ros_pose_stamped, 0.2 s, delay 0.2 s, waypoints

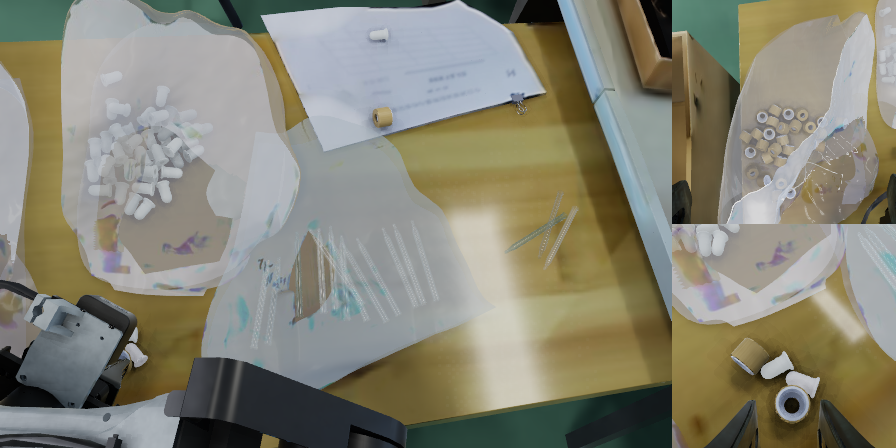R 206 65 52, 65 -39 -65, -51 -86 0, 30. L 279 291 314, 50 -1 -87, -1 -100 0, 98. Camera 9 -5 707, 44 -20 -88, -9 -98 18
right_pose: {position: {x: 0.2059, y: 0.0645, z: 0.0522}, orientation: {x: 0.876, y: -0.239, z: 0.403, w: 0.112}}
right_gripper: {position: 0.0303}
left_pose: {position: {x: 0.2786, y: 0.2914, z: 0.3136}, orientation: {x: 0.967, y: -0.003, z: 0.256, w: 0.002}}
left_gripper: {position: 0.0981}

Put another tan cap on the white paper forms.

right_pose: {position: {x: 0.2120, y: 0.0607, z: 0.0426}, orientation: {x: 0.879, y: -0.237, z: 0.401, w: 0.105}}
right_gripper: {position: 0.0293}
left_pose: {position: {x: 0.2786, y: 0.2913, z: 0.3137}, orientation: {x: 0.967, y: -0.003, z: 0.256, w: 0.002}}
left_gripper: {position: 0.0982}
